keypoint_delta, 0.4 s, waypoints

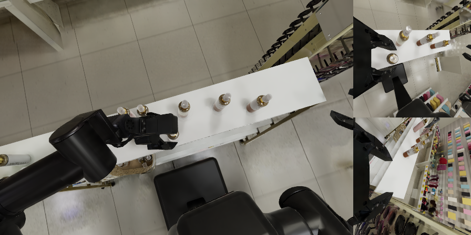R 553 672 186, -58 58 57, 71 2 70, 103. L -12 682 70, 53 85 2, 4 0 -100, 60. Camera 794, 0 98 18, 100 0 0

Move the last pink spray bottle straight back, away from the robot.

L506509498498499550502500449
